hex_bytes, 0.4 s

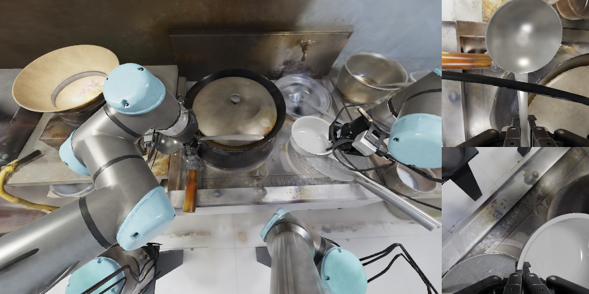R 358 490 266, -13 99 12, -72 -17 67, 3. L -66 475 287, 21 94 28, -7 -28 96, 12. Camera 753, 1 88 48, 100 -1 0

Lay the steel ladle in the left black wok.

800800800800800800FFEB30BF561D77675D6EAFFF
